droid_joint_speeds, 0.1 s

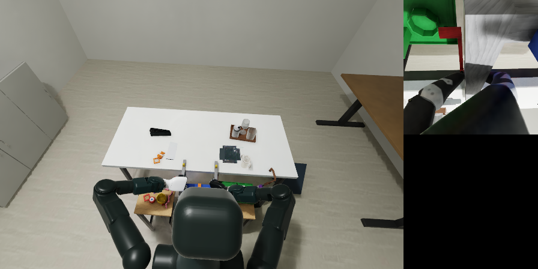R joints -74 -43 108 -6 -78 12 0, 441 -72 9, 61 9 -79, -8 100 5, 21, tips 7 77 187, 24 119 186, 7 87 132, -14 98 127, -34 112 121. L joints -70 55 -93 -14 78 -6 9, 418 150 37, 41 -7 -91, 0 -100 8, 35, tips 10 99 184, 0 139 195, 15 94 146, 37 102 140, 57 114 132. Camera -41 1 1134, 62 4 -78, 10 -99 2

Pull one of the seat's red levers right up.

[0.00, 0.00, 0.00, 0.00, 0.00, 0.00, 0.00, 1.00, 0.000, 0.000, 0.000, 0.000, 0.000, 0.000, 0.000, 0.000, 0.000, 0.000, 0.000, 0.000, 0.000, 0.000, 0.000, 0.06, -0.07, -0.03, 0.11, 0.05, 0.03, 0.04, 0.60, 0.000, 0.000, 0.000, 0.000, 0.000, 0.000, 0.000, 0.000, 0.000, 0.000, 0.000, 0.000, 0.000, 0.000, 0.000]
